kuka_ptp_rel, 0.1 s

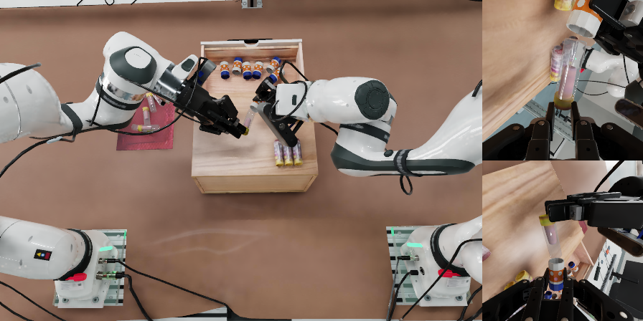R joints 34 -2 17 -141 -26 180 -62, 372 -10 280, 39 53 -75, 49 57 66, 28. L joints -11 -2 -25 -134 -75 111 15, 280 49 299, -43 -79 -44, 15 -54 83, 21. Camera -50 27 1046, 32 2 -95, -1 -100 -3

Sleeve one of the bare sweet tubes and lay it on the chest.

R: PTP_REL {A1 -0.50, A2 0.04, A3 0.36, A4 0.12, A5 -1.37, A6 0.02, A7 1.28}
R: GRIP(0.1)
L: GRIP(0.0)
